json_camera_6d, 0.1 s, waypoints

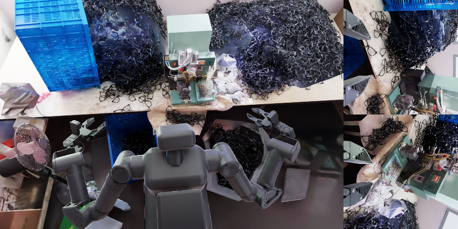R 494 -15 1146, -43 -44 79, 72 -69 1, 39. L -445 42 1143, 33 -55 77, 94 29 -19, 75. Camera 1348, -1 -47 -88
{"right": {"position": [0.494, -0.015, 1.146], "rotation": [-0.537, -0.575, -0.618, 0.725, -0.689, 0.012], "gripper": 0.039}, "left": {"position": [-0.445, 0.042, 1.143], "rotation": [0.121, -0.784, -0.609, 0.936, 0.295, -0.194], "gripper": 0.075}}

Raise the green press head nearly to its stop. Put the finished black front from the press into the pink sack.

{"right": {"position": [0.484, -0.024, 1.153], "rotation": [-0.549, -0.546, -0.633, 0.710, -0.704, -0.009], "gripper": 0.038}, "left": {"position": [-0.423, 0.029, 1.152], "rotation": [0.121, -0.774, -0.622, 0.932, 0.304, -0.197], "gripper": 0.076}}
